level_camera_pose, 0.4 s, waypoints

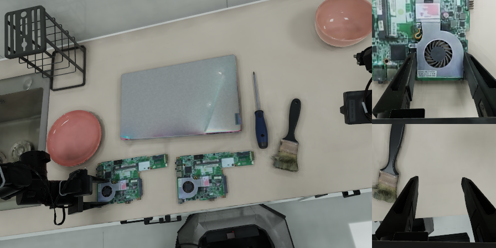R 244 562 213, -1 93 37, 100 0 1, 44. L -358 702 76, 57 82 7, 12 0 -99, 50. Camera 720, -17 93 34, 98 18 0
R561641303499593537600500501044 L410676269557582507512500401050

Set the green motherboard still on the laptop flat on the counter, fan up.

L410676269557582507512500401066
